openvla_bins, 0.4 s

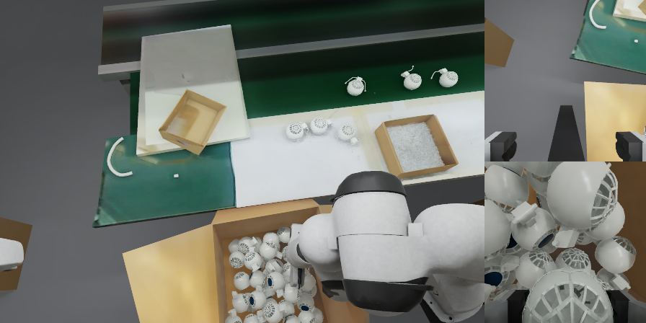R 182 328 1031, 1 35 94, 10 -93 35, 61. L -468 203 531, -1 37 93, 94 -32 13, 78. Camera 1006, 0 -37 -93

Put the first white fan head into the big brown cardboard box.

128 131 136 128 128 128 174 128 128 128 128 128 128 255
